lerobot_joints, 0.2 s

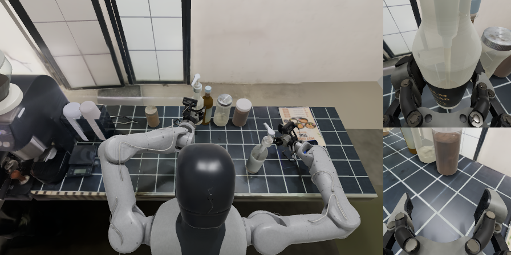R joints -129 6 124 -81 -7 -44 -3, 524 -419 135, 74 63 -24, 64 -77 0, 104. L joints -39 -73 37 -97 -56 39 30, 621 -5 227, 95 -28 -15, -29 -96 1, 77. Camera -135 33 1117, 57 -1 -82, 0 -100 1
{"right_j1.pos": -128.6, "right_j2.pos": 6.4, "right_j3.pos": 124.2, "right_j4.pos": -81.4, "right_j5.pos": -6.8, "right_j6.pos": -43.6, "right_j7.pos": -3.3, "right_grip.pos": 87, "left_j1.pos": -39.4, "left_j2.pos": -73.4, "left_j3.pos": 37.0, "left_j4.pos": -96.5, "left_j5.pos": -56.0, "left_j6.pos": 38.7, "left_j7.pos": 30.0, "left_grip.pos": 64}

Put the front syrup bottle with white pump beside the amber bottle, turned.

{"right_j1.pos": -128.6, "right_j2.pos": 6.4, "right_j3.pos": 124.2, "right_j4.pos": -81.4, "right_j5.pos": -6.8, "right_j6.pos": -43.6, "right_j7.pos": -3.3, "right_grip.pos": 87, "left_j1.pos": -35.4, "left_j2.pos": -74.6, "left_j3.pos": 38.6, "left_j4.pos": -91.7, "left_j5.pos": -55.6, "left_j6.pos": 38.5, "left_j7.pos": 31.5, "left_grip.pos": 54}
